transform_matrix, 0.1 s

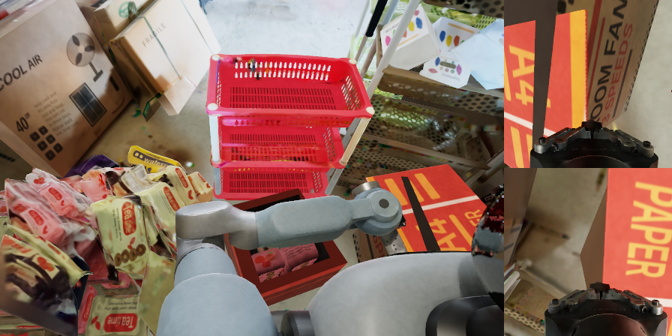R 420 -567 455, 11 18 -98, -34 93 13, 0. L 340 -256 452, 23 -54 -81, -11 81 -57, 0. Camera -2 201 1227, 58 -7 -81, -4 -100 6
right matrix: -0.934 -0.338 0.112 0.420 -0.315 0.932 0.179 -0.567 -0.165 0.132 -0.977 0.455; gripper: 0.000
left matrix: -0.966 -0.107 0.234 0.340 -0.221 0.813 -0.539 -0.256 -0.133 -0.572 -0.809 0.452; gripper: 0.000

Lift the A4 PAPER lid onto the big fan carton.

right matrix: -0.934 -0.342 0.106 0.422 -0.316 0.927 0.201 -0.572 -0.167 0.154 -0.974 0.455
left matrix: -0.966 -0.104 0.239 0.338 -0.222 0.807 -0.547 -0.247 -0.136 -0.581 -0.803 0.455
